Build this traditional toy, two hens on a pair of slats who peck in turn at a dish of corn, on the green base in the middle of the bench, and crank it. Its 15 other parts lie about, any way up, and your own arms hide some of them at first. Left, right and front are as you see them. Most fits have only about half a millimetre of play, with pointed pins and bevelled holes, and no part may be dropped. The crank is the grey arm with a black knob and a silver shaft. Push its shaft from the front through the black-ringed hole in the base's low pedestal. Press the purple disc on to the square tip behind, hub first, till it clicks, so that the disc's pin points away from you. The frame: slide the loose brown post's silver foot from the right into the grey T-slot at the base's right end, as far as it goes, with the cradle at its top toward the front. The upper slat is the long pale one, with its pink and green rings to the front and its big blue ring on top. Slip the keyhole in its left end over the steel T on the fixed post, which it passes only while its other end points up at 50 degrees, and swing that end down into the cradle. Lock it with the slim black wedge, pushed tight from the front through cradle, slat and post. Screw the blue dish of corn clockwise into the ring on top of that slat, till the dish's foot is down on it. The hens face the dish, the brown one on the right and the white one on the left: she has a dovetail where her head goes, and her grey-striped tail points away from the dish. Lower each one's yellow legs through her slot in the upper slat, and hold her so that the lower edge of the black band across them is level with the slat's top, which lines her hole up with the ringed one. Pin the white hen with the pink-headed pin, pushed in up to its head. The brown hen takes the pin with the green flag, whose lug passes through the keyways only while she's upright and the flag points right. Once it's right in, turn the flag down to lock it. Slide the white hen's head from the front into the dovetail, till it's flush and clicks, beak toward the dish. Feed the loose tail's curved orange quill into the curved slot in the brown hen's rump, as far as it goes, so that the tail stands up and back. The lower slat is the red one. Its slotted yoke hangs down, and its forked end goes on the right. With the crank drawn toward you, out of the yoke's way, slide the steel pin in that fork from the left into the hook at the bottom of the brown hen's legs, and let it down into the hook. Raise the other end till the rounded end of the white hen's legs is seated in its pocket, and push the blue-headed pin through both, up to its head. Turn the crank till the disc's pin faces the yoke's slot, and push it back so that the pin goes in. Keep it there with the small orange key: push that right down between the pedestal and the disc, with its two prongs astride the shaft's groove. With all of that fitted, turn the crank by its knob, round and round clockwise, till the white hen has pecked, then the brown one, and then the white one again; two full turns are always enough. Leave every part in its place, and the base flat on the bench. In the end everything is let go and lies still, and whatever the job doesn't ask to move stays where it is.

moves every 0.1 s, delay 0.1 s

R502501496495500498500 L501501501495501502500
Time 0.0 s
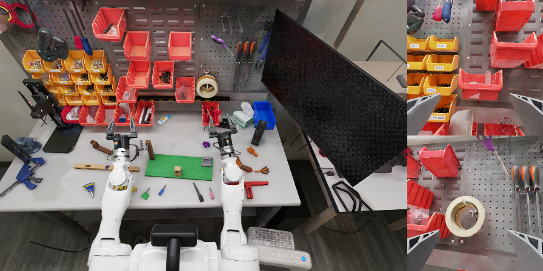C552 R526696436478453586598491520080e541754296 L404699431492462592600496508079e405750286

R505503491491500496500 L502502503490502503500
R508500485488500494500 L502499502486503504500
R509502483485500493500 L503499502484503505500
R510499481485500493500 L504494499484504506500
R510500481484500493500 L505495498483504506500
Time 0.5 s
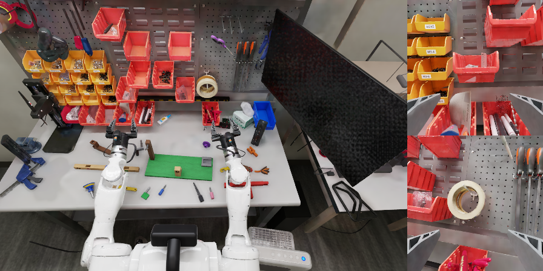C552 R529699431475476594597487523079e547754293 L405703432498486599600504503079e399746287

R509500481484500493500 L503495496483503506500
R509497481485499493500 L504495494484504506500
R508497481485499493500 L504495491483504506500
R509497482485500492500 L503495490483503506500
R508498482484500492500 L505494487484504506500
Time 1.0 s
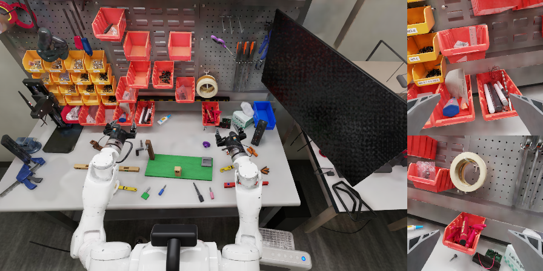C552 R534703422474510596595483528079e560748295 L407705429504520598599514493079e389735294

R508497483485499493500 L506497486483504505500e447430499
R512509479479500490500e607399491 L501500483482503507500e447413493
R517515475474501488500e595381489 L499504481480503508500e459408493
R524519472471503486500e578373487 L495502478480502509500e474412493
R533521471469505486500e558372484 L495501476481502508500
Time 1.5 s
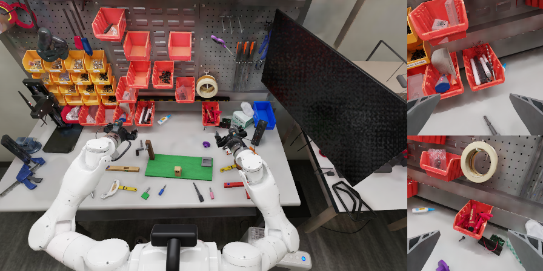C552 R531699416470529591591480536079e587724297 L411706421509550586596518480079e372704295

R542520470470507486500e539377481 L497501472480503508500e496410489
R547515471472508487500e521385477 L494501466477502508500e505398484
R544512471472507489500e507387475 L491502456474502509500e516385478
R545509469471507489500e494382473 L484501447470501510500e533366470
R549507467470508488500e479369467 L472498438468498512500e548359463
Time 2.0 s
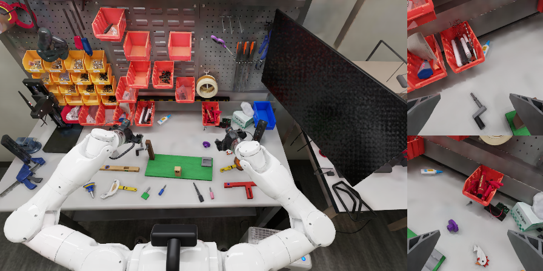C552 R532706407476560577586477545079e599686296 L421709414513569572591520465079e372676295

R555503467470510487500e466368466 L455493433468495514500e561360457
R562497474477512489500e468388463 L439485444476490512500e556382453
R567488483485515492500e472411460 L431477459485486509500e548409453
R562483490493515495500e478436463 L437473475494486506500e537438459
R543485494497510497500e483460474 L459479487498491504500e525465474
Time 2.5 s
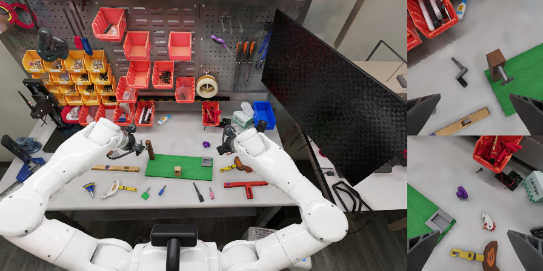C552 R538710399484580558585481549079e591655293 L420712397507588548588517456079e386642291

R520495493494504496500 L486494484494498503500
R507502491491501496500 L499501480491501503500
R505501493492500496500 L500500482492501503500e520485498
R506502494494500497500 L500499486494501503500e523483498
R507500496496501497500 L497499489495500503500
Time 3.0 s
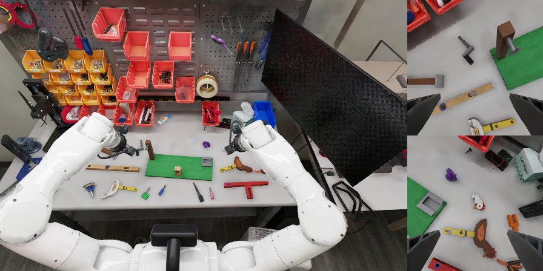C552 R546708395492587548586482547079e583641288 L414709388501593537588517456079e395632285

R507501495495501497500e478481500 L498499495
R506501494494500496500e473479501
R509500495494500495500 Le520488498
R508500495494501496500 Le525485497
R507501495494501497500e475486505 L495499499
